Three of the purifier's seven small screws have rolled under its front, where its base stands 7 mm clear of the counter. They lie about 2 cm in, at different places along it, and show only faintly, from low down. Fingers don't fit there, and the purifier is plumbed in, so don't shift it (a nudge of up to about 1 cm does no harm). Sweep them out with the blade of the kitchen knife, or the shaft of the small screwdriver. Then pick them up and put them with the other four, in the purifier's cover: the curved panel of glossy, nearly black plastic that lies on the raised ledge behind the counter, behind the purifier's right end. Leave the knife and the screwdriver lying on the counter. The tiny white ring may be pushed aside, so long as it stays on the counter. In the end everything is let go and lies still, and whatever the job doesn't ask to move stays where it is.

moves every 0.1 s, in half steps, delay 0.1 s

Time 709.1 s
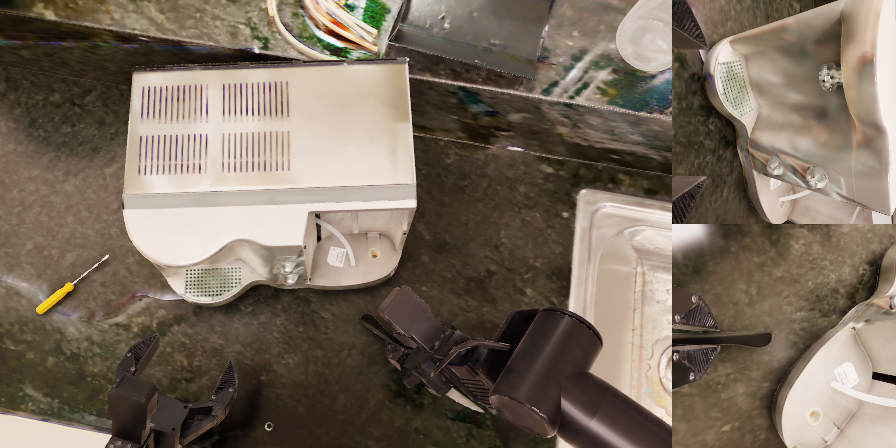C573 R524777286466591521555501584014e605689227 L457756285526557578595498469103e419686158

R451502480502434498490
R449504482502434498490e480474558
R450504486502434498490e471480557
R448504485500434500490
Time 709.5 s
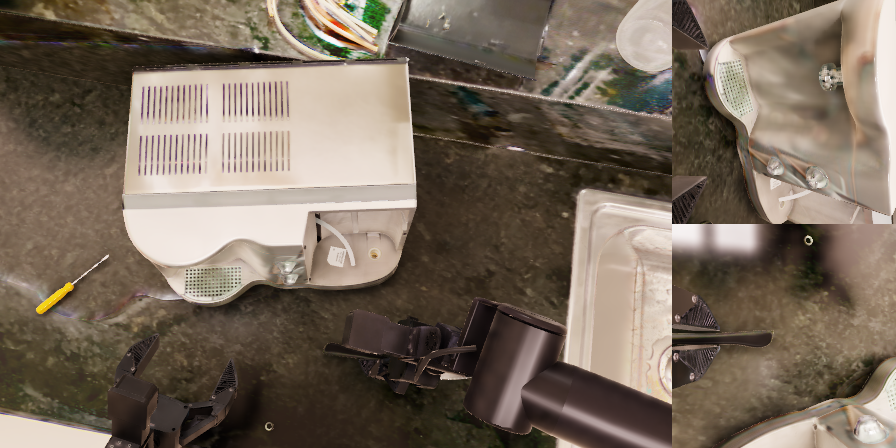C573 R514777282460591506515500599014e602683237 L457756285526557578595498469103e419686158

R450506486500434498490
R457510491502442498490
R459510492502450498490
R472518494502462498490
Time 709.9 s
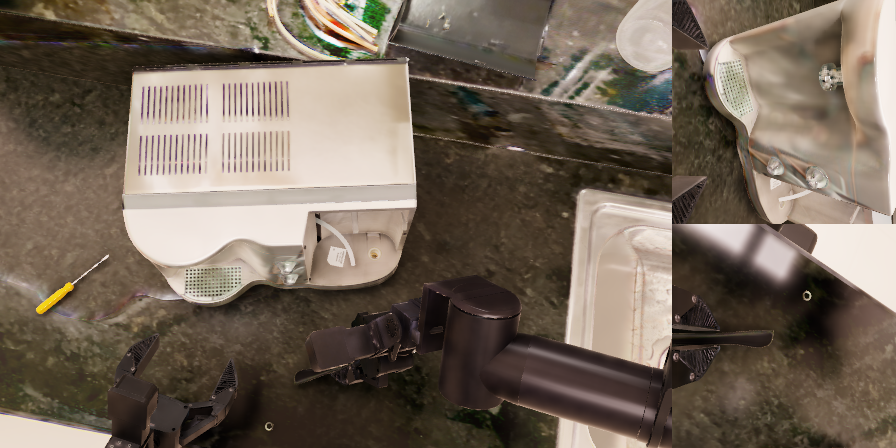C573 R502778278462591485466501594014e593680248 L457756285526557578595498469103e419686158

R477522497502470500490
R487524497500482498490
R489520498500488498490
R494512499500494500490
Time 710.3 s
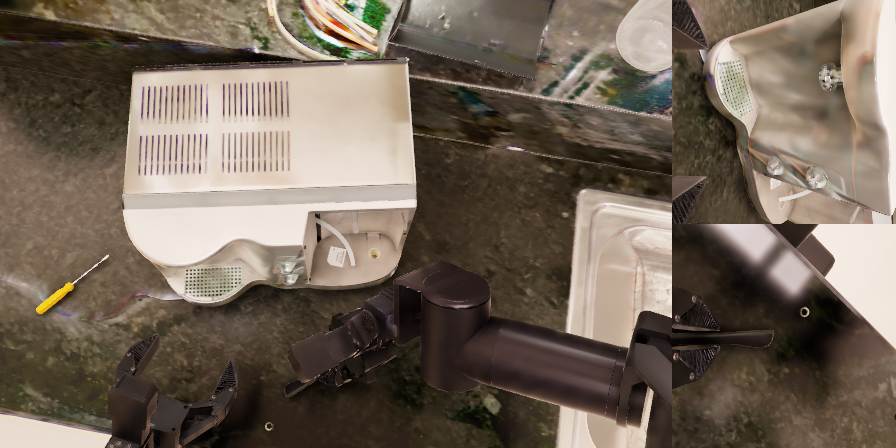C573 R498782277465592480451500587014e587680252 L457756285526557578595498469103e419686158

R498506498e497510495
hold
hold
hold
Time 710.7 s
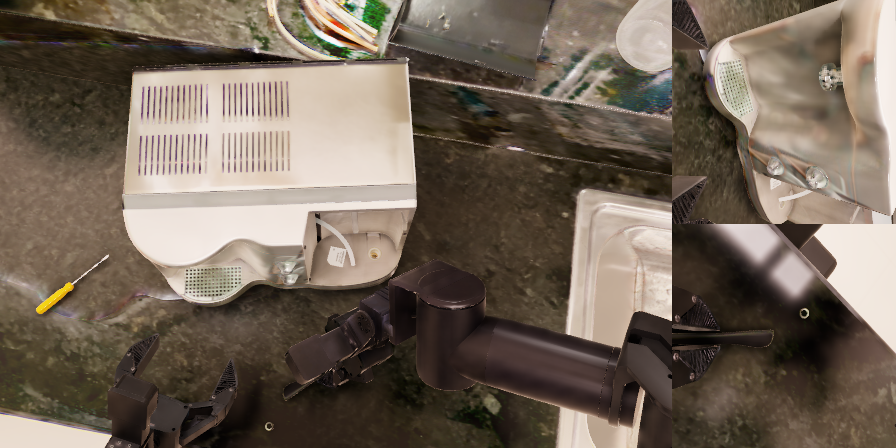C573 R498783277465591480451500587014e586681252 L457756285526557578595498469103e419686158

hold
R502502500500500500521
R502504500500500500521
R505490503500502500518 Le460494515
